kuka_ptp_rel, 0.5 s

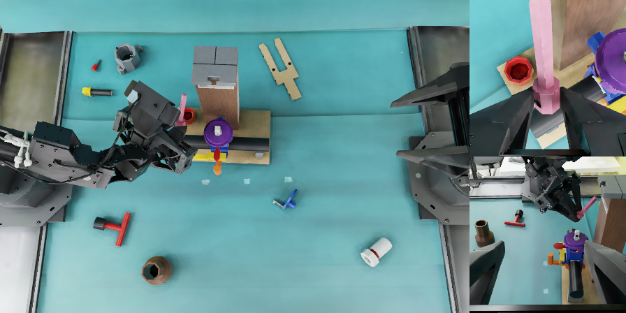R joints -1 -64 53 2 21 0, -1 -213 346, 1 99 -17, 100 -1 -1, 61. L joints -8 -8 40 57 50 -100, 83 119 139, 59 -40 -70, -57 -82 -1, 18. Camera -158 -3 784, 26 2 -96, 0 -100 -2

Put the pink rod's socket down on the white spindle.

R: GRIP(60.2)
L: PTP_REL {A1 -5.69, A2 11.30, A3 -2.61, A4 28.28, A5 11.35, A6 -22.03}
L: GRIP(0.0)
